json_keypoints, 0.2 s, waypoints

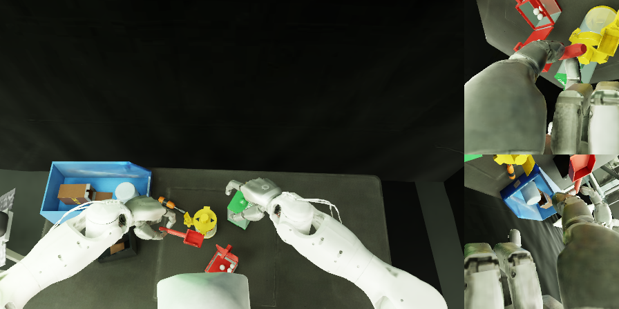R 468 -49 254, 0 54 -84, -99 -12 -7, 55, tips -59 -62 199, -57 -129 198, -28 -80 96, -7 -84 89, 10 -90 78. L 408 143 191, -20 -37 -91, 93 -37 -6, 8, tips -39 85 189, -39 101 189, -26 77 97, -6 78 93, 13 85 83. Camera 68 -38 1311, 47 0 -88, 1 -100 1
{"right": {"points": [467.9, -113.5, 354.9, 505.0, -44.8, 256.3, 430.3, -53.6, 250.9], "thumb": [-59.0, -62.0, 198.9], "index": [-57.4, -129.1, 198.3], "middle": [-27.6, -79.8, 96.4], "ring": [-7.1, -83.6, 89.1], "little": [10.1, -90.0, 78.4]}, "left": {"points": [433.0, 187.9, 300.0, 421.6, 138.0, 190.6, 395.3, 148.3, 192.3], "thumb": [-39.2, 85.1, 189.4], "index": [-38.9, 101.4, 189.5], "middle": [-25.5, 77.1, 97.0], "ring": [-6.0, 78.4, 92.8], "little": [12.9, 84.8, 83.2]}}

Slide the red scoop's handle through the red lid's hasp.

{"right": {"points": [466.6, -103.3, 355.1, 505.4, -35.3, 256.3, 428.9, -43.9, 250.5], "thumb": [-58.9, -62.2, 198.9], "ring": [-7.1, -83.6, 89.0]}, "left": {"points": [457.5, 204.7, 335.6, 453.3, 150.1, 228.3, 433.7, 154.1, 228.9], "thumb": [-39.2, 85.1, 189.5], "ring": [-6.1, 78.5, 92.8]}}
